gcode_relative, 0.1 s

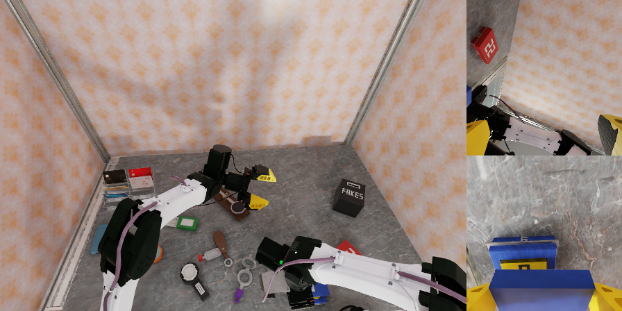R 133 -178 60, 7 -18 -98, 100 5 6, 64. L 357 -118 215, -26 -95 -16, 35 -25 90, 78. Camera -49 8 800, 69 -3 -72, -6 -100 -1

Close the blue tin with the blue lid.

T1 G91 G1 X-0.1 Y0.0 Z0.3 A0.0 B0.0 C0.0 S58.8
T2 G91 G1 X0.0 Y0.0 Z0.0 A0.0 B0.0 C0.0 S78.3
